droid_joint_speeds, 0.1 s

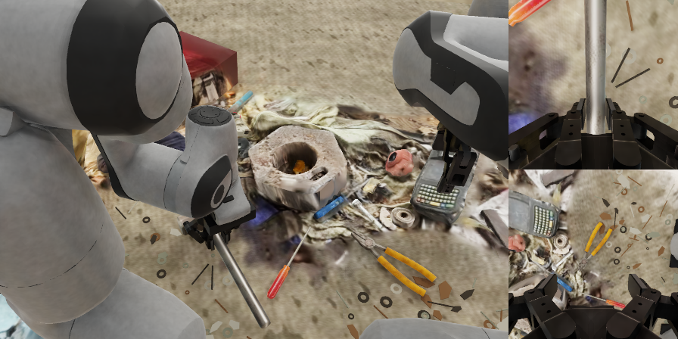R joints 1 -40 -1 -153 -1 113 45, 337 -211 313, 2 -1 -100, -100 0 -2, 85. L joints -18 -4 10 -170 4 163 86, 307 166 50, -5 2 -100, -62 78 5, 24. Camera -196 -8 850, 66 12 -74, 18 -98 0

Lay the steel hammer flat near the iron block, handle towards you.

[0.00, 0.00, 0.00, 0.00, 0.00, 0.00, 0.00, 0.00, -0.01, 0.01, 0.01, 0.02, -0.01, -0.04, 0.02, 1.00]
